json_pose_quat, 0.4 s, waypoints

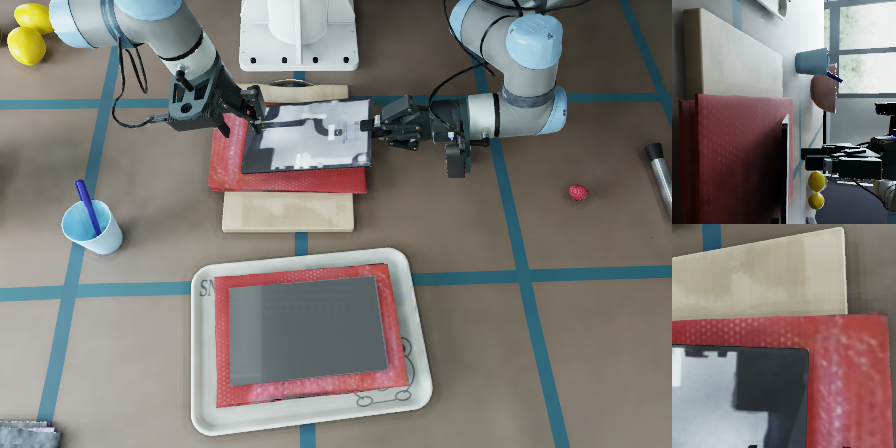R 323 -108 69, 3 28 -96, -9 -95 -29, 60. L 346 122 97, -10 -96 -27, -3 -27 96, 20. Camera 850 2 799, -41 7 -91, 6 100 5
{"right": {"position": [0.323, -0.108, 0.069], "rotation": [0.144, -0.988, 0.049, -0.006], "gripper": 0.060}, "left": {"position": [0.346, 0.122, 0.097], "rotation": [0.601, 0.797, -0.043, -0.032], "gripper": 0.020}}

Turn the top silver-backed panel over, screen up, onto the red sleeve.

{"right": {"position": [0.321, -0.133, 0.082], "rotation": [0.177, -0.983, 0.052, -0.008]}, "left": {"position": [0.348, 0.126, 0.101], "gripper": 0.000}}
